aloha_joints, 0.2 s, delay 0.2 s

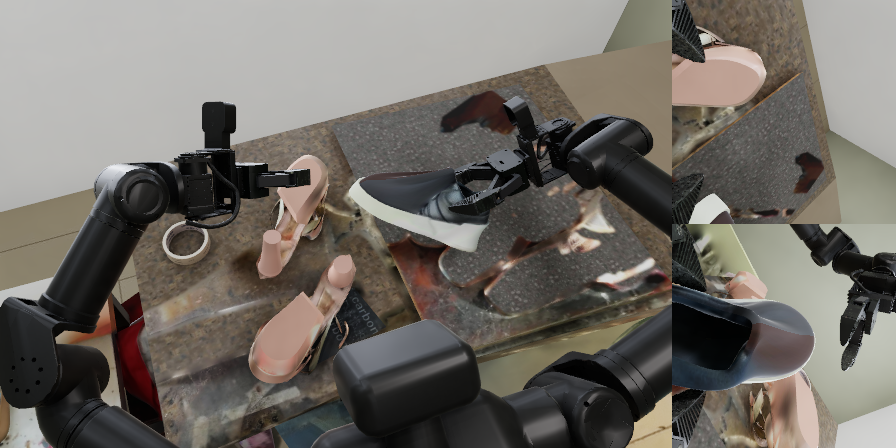R joints 57 -105 -56 -91 -89 26 74, 434 -237 172, -1 95 -30, 86 -14 -49, 83. L joints -97 43 -71 -87 130 57 24, 560 13 207, 42 -67 -61, -59 -71 39, 95. Camera -81 129 1017, 52 -16 -84, -30 -95 0
[-1.690, 0.750, -1.234, -1.525, 2.277, 0.988, 0.421, 1.00, 1.001, -1.833, -0.974, -1.588, -1.553, 0.456, 1.288, 0.88]

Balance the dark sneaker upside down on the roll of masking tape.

[-1.549, 0.879, -1.148, -1.648, 2.361, 0.804, 0.315, 1.00, 1.163, -1.941, -1.000, -1.546, -2.006, 0.391, 1.188, 0.45]
